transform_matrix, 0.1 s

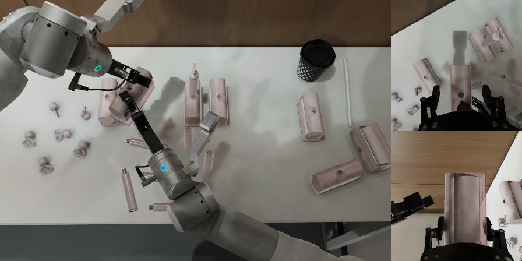R 522 134 179, 85 53 -4, -2 -6 -100, 62. L 560 130 248, 40 -22 -89, -47 -88 0, 68. Camera 146 3 872, 42 -1 -91, 1 -100 2
right matrix: 0.534 -0.015 0.845 0.522 -0.844 -0.056 0.533 0.134 0.039 -0.998 -0.043 0.179; gripper: 0.062
left matrix: 0.783 -0.475 0.403 0.560 -0.420 -0.880 -0.221 0.130 0.459 0.004 -0.888 0.248; gripper: 0.068

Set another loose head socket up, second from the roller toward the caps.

right matrix: 0.512 -0.015 0.859 0.524 -0.859 -0.022 0.511 0.140 0.012 -1.000 -0.024 0.180; gripper: 0.021
left matrix: 0.780 -0.483 0.398 0.558 -0.429 -0.875 -0.222 0.128 0.456 0.002 -0.890 0.248; gripper: 0.070
